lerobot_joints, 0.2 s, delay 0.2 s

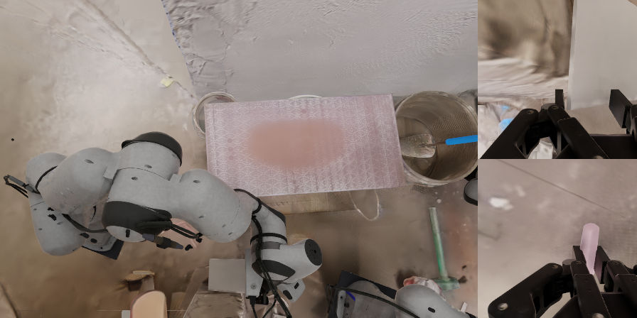R joints -67 70 41 -97 -47 152 -51, 610 -724 3, 23 22 -95, -69 72 0, 17. L joints -53 42 -36 -107 -10 124 -2, -82 -82 164, -55 26 -80, 83 28 -48, 54. Camera 120 71 1242, 18 3 -98, 34 -94 4
{"right_j1.pos": -66.6, "right_j2.pos": 70.4, "right_j3.pos": 41.1, "right_j4.pos": -96.8, "right_j5.pos": -47.1, "right_j6.pos": 152.1, "right_j7.pos": -51.3, "right_grip.pos": 19, "left_j1.pos": -52.9, "left_j2.pos": 42.4, "left_j3.pos": -36.4, "left_j4.pos": -107.5, "left_j5.pos": -10.0, "left_j6.pos": 123.6, "left_j7.pos": -2.0, "left_grip.pos": 60}

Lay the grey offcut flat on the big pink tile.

{"right_j1.pos": -66.5, "right_j2.pos": 69.9, "right_j3.pos": 41.0, "right_j4.pos": -97.1, "right_j5.pos": -47.1, "right_j6.pos": 151.8, "right_j7.pos": -50.8, "right_grip.pos": 0, "left_j1.pos": -53.3, "left_j2.pos": 40.7, "left_j3.pos": -35.3, "left_j4.pos": -107.4, "left_j5.pos": -9.3, "left_j6.pos": 121.8, "left_j7.pos": -3.2, "left_grip.pos": 61}
